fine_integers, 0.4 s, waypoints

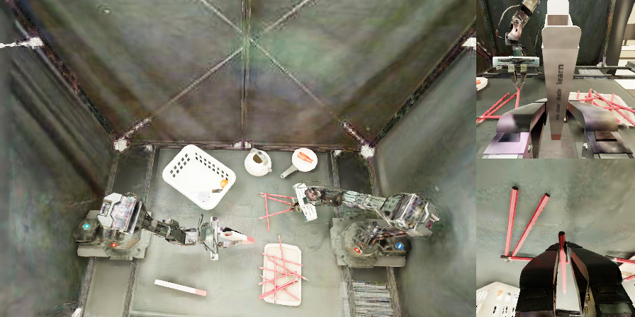R 125 -214 48, -4 33 -94, -96 -28 -6, 3. L -20 4 141, 5 -100 -4, -100 -5 -1, 16. Camera -224 2 1234, 44 1 -90, 3 -100 0
12494,-21357,4839,-23113,17095,3316,335,-2016,422,14112,12753,-12229,12293,1571

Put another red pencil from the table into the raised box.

10301,-15425,12839,-26705,6579,1906,0,-2021,409,14133,12758,-12205,12304,20
